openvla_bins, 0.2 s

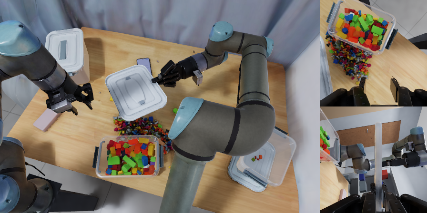R -19 -97 742, -89 41 -22, -8 -60 -80, 12. L -263 6 643, 9 46 88, -91 40 -11, 45. Camera 897, 0 -48 -88

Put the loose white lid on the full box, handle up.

127 130 127 88 145 114 0 111 159 129 136 166 134 200
